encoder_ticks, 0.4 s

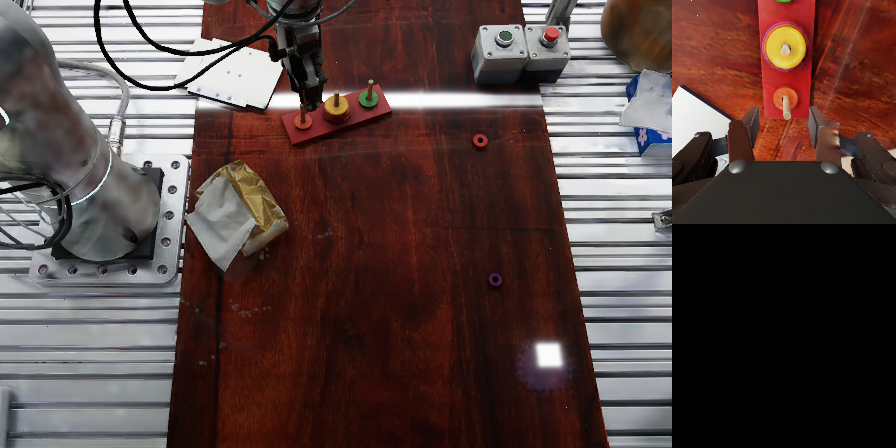R joints -27 -19 61 146 -35 60 44, 305 176 91, 0 0 -100, 36 -93 0, 44. Camera 360 -353 847, -1 38 -93, 100 0 0
1743,1835,2744,3709,1651,2734,2545,44

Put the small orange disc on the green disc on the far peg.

1743,1839,2739,3721,1644,2746,2551,45
